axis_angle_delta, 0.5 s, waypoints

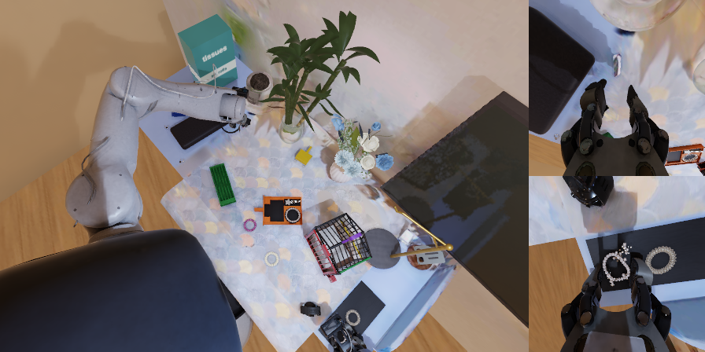R 384 -278 16, -5 34 -94, 99 16 0, 46. L 394 591 63, 20 27 -94, 79 -61 0, 33. Camera 230 -11 1020, 15 33 -93, 91 -41 0

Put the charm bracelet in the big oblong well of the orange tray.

right position: -0.9 3.5 7.0; rotation: 0.02 -0.25 -0.97 3.9; gripper: 3.2
left position: 0.0 0.0 0.0; rotation: -0.76 -0.65 -0.01 0.1; gripper: 3.3
